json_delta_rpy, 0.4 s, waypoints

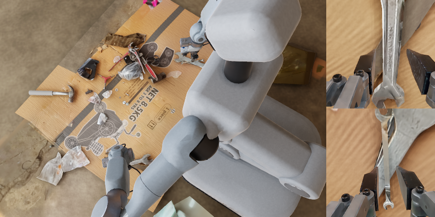R 247 -355 32, 0 -1 -100, 62 -78 1, 23. L 228 375 55, -1 1 -100, 71 -70 -1, 37. Camera 16 368 1450, 15 -24 -96, -85 -53 0

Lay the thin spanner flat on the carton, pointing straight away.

{"right": {"position": {"x": -2.0, "y": -1.4, "z": -18.0}, "rotation": {"roll": -0.3, "pitch": 0.1, "yaw": 0.4}, "grip": 0.22}, "left": {"position": {"x": 0.0, "y": -0.2, "z": 0.2}, "grip": 0.35}}
